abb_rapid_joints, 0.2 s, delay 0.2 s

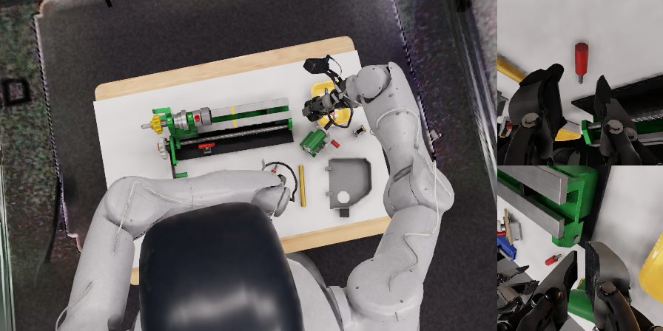R joints -39 -52 42 -44 3 -22 73, 454 -275 80, 2 64 -76, 14 -76 -64, 6. L joints 14 -104 30 -72 156 -49 26, 291 -140 57, 21 -14 -97, 57 82 0, 25. Camera 155 -49 1361, 14 -3 -99, -20 -98 0
T_ROB_R: MoveAbsJ [-38.9,-51.5,42.0,-43.8,3.1,-21.6,73.3], vmax, fine, tool0;
T_ROB_R: g_MoveTo 6.0;
T_ROB_L: MoveAbsJ [14.2,-104.0,30.0,-71.6,155.7,-49.1,25.6], vmax, fine, tool0;
T_ROB_L: g_MoveTo 24.7;

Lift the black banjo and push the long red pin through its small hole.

T_ROB_R: MoveAbsJ [-38.9,-51.7,41.8,-43.5,3.1,-21.7,73.3], vmax, fine, tool0;
T_ROB_R: g_MoveTo 5.2;
T_ROB_L: MoveAbsJ [13.7,-105.1,31.9,-70.5,152.6,-47.8,23.8], vmax, fine, tool0;
T_ROB_L: g_MoveTo 24.6;
